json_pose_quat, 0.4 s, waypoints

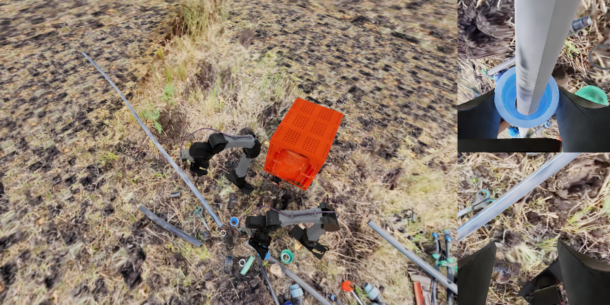R 230 -390 304, 44 -38 -81, -64 -77 2, 68. L 267 134 134, 53 21 -82, -77 -28 -57, 52. Camera 557 176 1324, -42 -42 -81, -71 70 0
{"right": {"position": [0.230, -0.390, 0.304], "rotation": [0.110, 0.897, -0.320, 0.284], "gripper": 0.068}, "left": {"position": [0.267, 0.134, 0.134], "rotation": [0.248, -0.781, 0.548, -0.167], "gripper": 0.052}}

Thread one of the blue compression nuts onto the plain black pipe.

{"right": {"position": [0.231, -0.389, 0.304], "rotation": [0.109, 0.898, -0.320, 0.283]}, "left": {"position": [0.264, 0.155, 0.130], "rotation": [0.250, -0.770, 0.566, -0.158], "gripper": 0.011}}
